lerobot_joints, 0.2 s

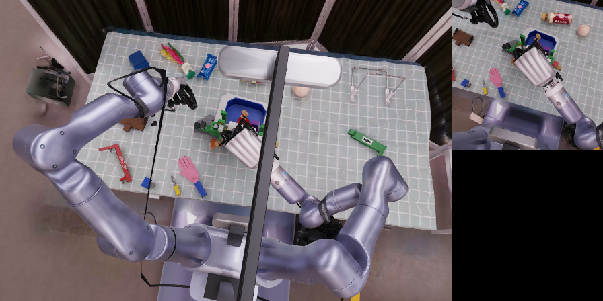R joints 58 -86 4 -121 -85 80 -81, 326 37 315, 43 53 -73, 12 77 62, 14, tips -26 96 107, -46 109 133, -41 79 80, -55 82 68, -71 77 58. L joints -94 -30 -11 -96 -121 46 104, 394 157 320, -17 -77 -62, 77 29 -56, 8, tips 7 103 112, 29 109 144, 33 77 94, 46 80 80, 63 78 73. Camera 20 15 1177, 28 4 -96, 14 -99 0
{"right_j1.pos": 57.9, "right_j2.pos": -86.3, "right_j3.pos": 4.0, "right_j4.pos": -121.0, "right_j5.pos": -84.9, "right_j6.pos": 79.8, "right_j7.pos": -80.7, "right_grip.pos": 14, "right_thumb_x.pos": -26.0, "right_thumb_y.pos": 95.6, "right_thumb_z.pos": 106.8, "right_index_x.pos": -46.0, "right_index_y.pos": 108.5, "right_index_z.pos": 133.2, "right_middle_x.pos": -41.5, "right_middle_y.pos": 78.6, "right_middle_z.pos": 80.2, "right_ring_x.pos": -55.1, "right_ring_y.pos": 82.1, "right_ring_z.pos": 68.0, "right_little_x.pos": -70.6, "right_little_y.pos": 76.8, "right_little_z.pos": 57.9, "left_j1.pos": -93.6, "left_j2.pos": -30.0, "left_j3.pos": -11.1, "left_j4.pos": -96.2, "left_j5.pos": -120.6, "left_j6.pos": 45.9, "left_j7.pos": 104.1, "left_grip.pos": 8, "left_thumb_x.pos": 6.8, "left_thumb_y.pos": 103.3, "left_thumb_z.pos": 111.9, "left_index_x.pos": 29.1, "left_index_y.pos": 108.8, "left_index_z.pos": 143.6, "left_middle_x.pos": 32.6, "left_middle_y.pos": 77.4, "left_middle_z.pos": 94.2, "left_ring_x.pos": 45.6, "left_ring_y.pos": 80.3, "left_ring_z.pos": 80.0, "left_little_x.pos": 62.6, "left_little_y.pos": 77.8, "left_little_z.pos": 72.8}

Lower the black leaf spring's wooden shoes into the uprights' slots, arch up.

{"right_j1.pos": 62.3, "right_j2.pos": -79.0, "right_j3.pos": 8.5, "right_j4.pos": -124.1, "right_j5.pos": -74.6, "right_j6.pos": 75.4, "right_j7.pos": -79.0, "right_grip.pos": 0, "right_thumb_x.pos": -26.0, "right_thumb_y.pos": 95.6, "right_thumb_z.pos": 107.0, "right_index_x.pos": -46.0, "right_index_y.pos": 108.5, "right_index_z.pos": 133.2, "right_middle_x.pos": -41.4, "right_middle_y.pos": 78.6, "right_middle_z.pos": 80.1, "right_ring_x.pos": -55.1, "right_ring_y.pos": 82.1, "right_ring_z.pos": 68.0, "right_little_x.pos": -70.6, "right_little_y.pos": 76.8, "right_little_z.pos": 57.9, "left_j1.pos": -85.6, "left_j2.pos": -25.7, "left_j3.pos": -11.4, "left_j4.pos": -101.1, "left_j5.pos": -117.4, "left_j6.pos": 35.8, "left_j7.pos": 107.8, "left_grip.pos": 14, "left_thumb_x.pos": 6.7, "left_thumb_y.pos": 103.3, "left_thumb_z.pos": 111.6, "left_index_x.pos": 29.1, "left_index_y.pos": 108.3, "left_index_z.pos": 143.4, "left_middle_x.pos": 32.6, "left_middle_y.pos": 77.4, "left_middle_z.pos": 94.2, "left_ring_x.pos": 45.6, "left_ring_y.pos": 80.3, "left_ring_z.pos": 80.0, "left_little_x.pos": 62.5, "left_little_y.pos": 77.8, "left_little_z.pos": 72.7}
